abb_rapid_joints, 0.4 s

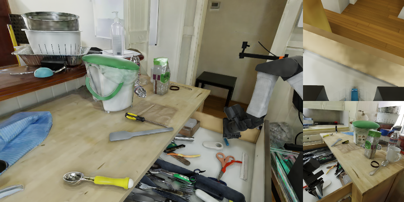R joints -41 141 49 43 28 28, 261 -312 -170, 13 -74 -66, -99 -17 0, 23. Camera 473 536 412, 22 -87 -44, -96 -27 4
MoveAbsJ [-41.4,140.9,48.9,43.2,28.0,28.2], vmax, fine, tool0;
g_MoveTo 22.8;

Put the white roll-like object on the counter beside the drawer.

MoveAbsJ [-44.1,125.6,38.0,43.8,14.3,12.7], vmax, fine, tool0;
g_MoveTo 37.5;
